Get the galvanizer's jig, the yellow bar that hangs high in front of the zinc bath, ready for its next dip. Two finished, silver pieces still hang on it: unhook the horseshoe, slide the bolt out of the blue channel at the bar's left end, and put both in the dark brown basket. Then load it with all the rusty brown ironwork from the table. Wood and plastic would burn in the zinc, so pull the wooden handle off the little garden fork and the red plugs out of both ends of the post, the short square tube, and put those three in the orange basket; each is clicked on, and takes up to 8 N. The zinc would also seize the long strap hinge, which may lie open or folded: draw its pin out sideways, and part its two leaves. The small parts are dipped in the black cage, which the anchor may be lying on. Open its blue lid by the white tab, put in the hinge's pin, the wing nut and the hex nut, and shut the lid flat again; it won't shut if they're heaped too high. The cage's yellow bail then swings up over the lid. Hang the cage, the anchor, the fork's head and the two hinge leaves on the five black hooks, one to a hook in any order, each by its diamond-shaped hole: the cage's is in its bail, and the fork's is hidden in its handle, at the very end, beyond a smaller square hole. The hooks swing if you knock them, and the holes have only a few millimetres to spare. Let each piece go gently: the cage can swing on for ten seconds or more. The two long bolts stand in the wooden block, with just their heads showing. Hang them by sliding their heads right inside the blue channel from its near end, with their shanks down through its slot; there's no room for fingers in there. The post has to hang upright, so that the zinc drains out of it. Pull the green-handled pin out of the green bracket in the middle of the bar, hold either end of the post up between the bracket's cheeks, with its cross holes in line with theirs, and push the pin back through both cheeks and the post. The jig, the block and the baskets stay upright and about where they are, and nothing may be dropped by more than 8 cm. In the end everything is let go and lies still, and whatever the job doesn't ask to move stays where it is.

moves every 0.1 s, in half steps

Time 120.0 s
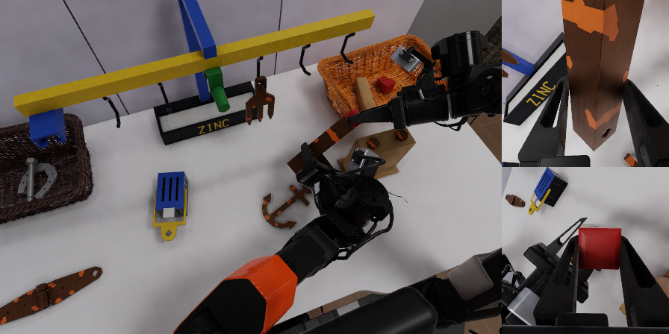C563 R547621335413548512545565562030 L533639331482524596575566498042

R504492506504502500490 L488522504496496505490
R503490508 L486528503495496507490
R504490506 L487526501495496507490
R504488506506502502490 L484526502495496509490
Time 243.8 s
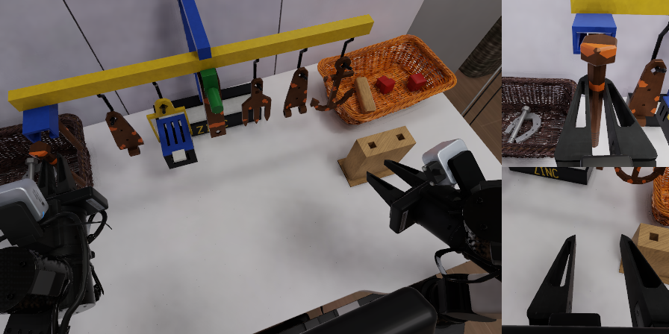C563 R550609303453542577585501552035 L433597301468499595595499532011

L519524445491506507490
L512516468492504503490
L504500495499504497490
L497492518503502497490
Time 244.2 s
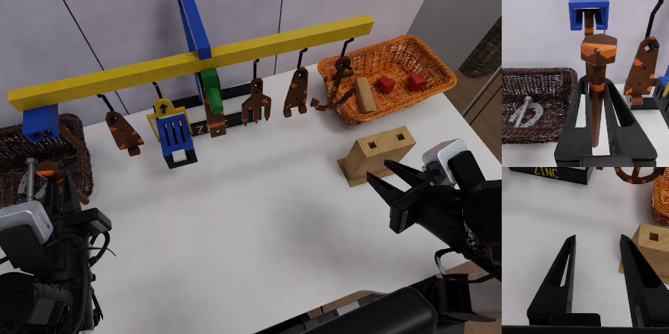C563 R550609303453542577585501552035 L435599297471502596596502529011

L492494531503500497490
L493500523
L496504511
L499506502
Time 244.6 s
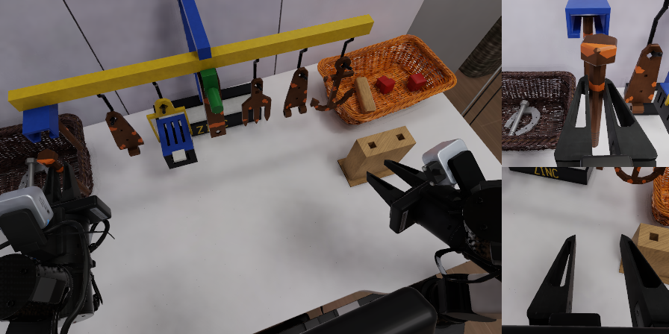C563 R550609303453542577585501552035 L434599300470502596596501529011

hold
hold
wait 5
L496500505
L492500510
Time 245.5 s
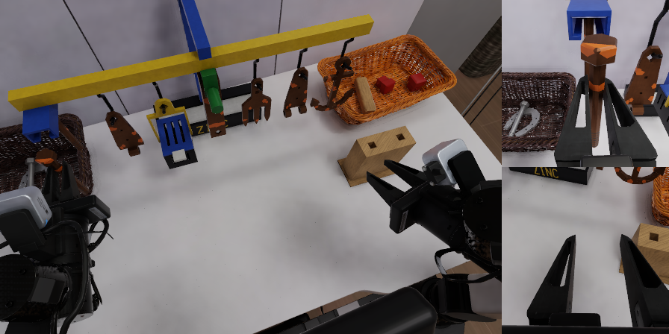C563 R550609303453542577585501552035 L434599300470501596596500530011

L493500508
L492500510
L491498512498502499490
L490500509
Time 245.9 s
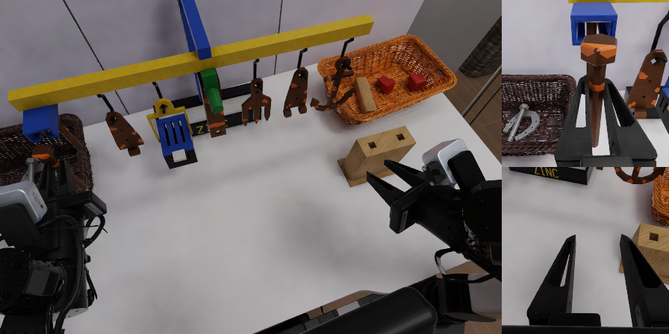C563 R550609303453542577585501552035 L433598302471501596596500529011

L492498510
L495500513
L496502516500500500490
L496504516
